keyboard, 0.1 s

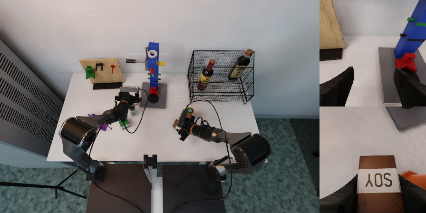R 133 910 343, -39 81 44, 45 -25 85, 50. L -144 839 516, 14 53 84, 99 -7 -12, 60. Camera 965, 2 89 46, 100 -2 0

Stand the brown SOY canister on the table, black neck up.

R> d9 r1 l2 x14 L> d12 f4 w5 i1 x1
